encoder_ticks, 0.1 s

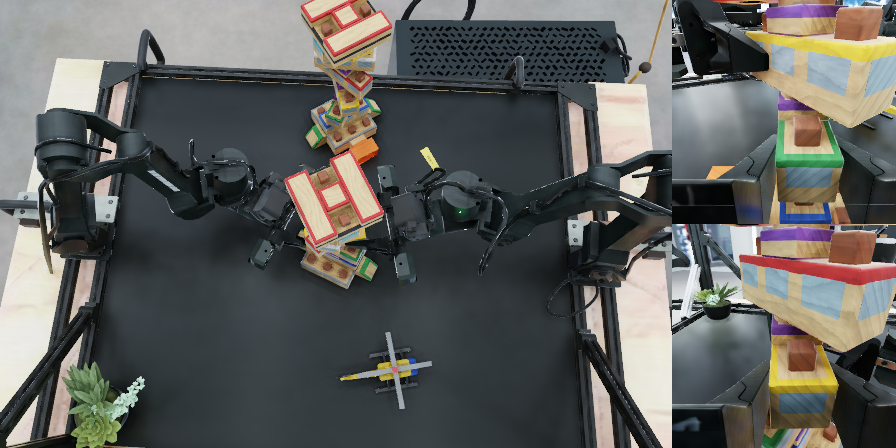R joints -7 98 30 59 -19 -3, 1 -23 144, -20 97 -14, 98 20 0, 31. L joints 15 113 31 71 37 7, 6 26 96, -38 -91 -14, -92 39 0, 31. Camera -223 -13 959, 28 2 -96, 5 -100 0
1968,3164,2389,2720,1835,2016,31,2221,3335,2403,2861,2466,2126,31

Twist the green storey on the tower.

1968,3165,2389,2720,1834,2016,57,2221,3335,2403,2861,2466,2126,0
